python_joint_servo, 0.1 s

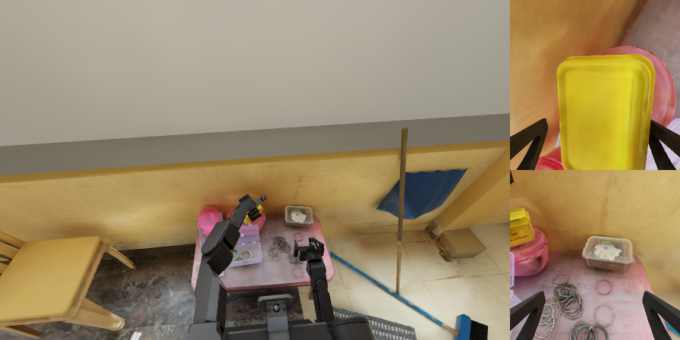R joints 1 5 -1 -114 -6 -1 42, 448 -218 233, 94 2 -34, 1 -100 -2, 99. L joints 70 1 -64 26 26 -28 -52, 691 50 202, 47 -2 -88, -78 -47 -40, 99. Camera -49 53 1280, 70 -4 -71, -7 -100 -2
right.servo_j([0.017, 0.079, -0.010, -1.983, -0.102, -0.022, 0.738])
right.gripper.move(0.099)
left.servo_j([1.221, 0.012, -1.117, 0.458, 0.454, -0.490, -0.905])
left.gripper.move(0.099)

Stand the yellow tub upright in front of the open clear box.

right.servo_j([0.020, 0.083, -0.014, -1.983, -0.107, -0.020, 0.737])
left.servo_j([1.217, 0.028, -1.126, 0.417, 0.446, -0.499, -0.873])
left.gripper.move(0.100)
